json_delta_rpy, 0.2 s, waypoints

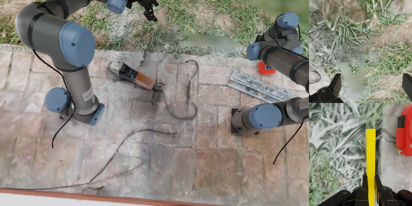R 395 -513 52, 0 0 -100, -100 -5 0, 12. L 530 58 153, 0 -50 -87, 100 0 0, 87. Camera -171 22 1122, 21 1 -98, 8 -100 1

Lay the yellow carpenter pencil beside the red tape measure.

{"right": {"position": {"x": 5.7, "y": -21.6, "z": -2.0}, "rotation": {"roll": 0.0, "pitch": 0.0, "yaw": -3.0}, "grip": 0.00}, "left": {"position": {"x": 0.0, "y": 0.4, "z": 0.4}, "rotation": {"roll": 0.0, "pitch": 0.1, "yaw": 0.1}}}
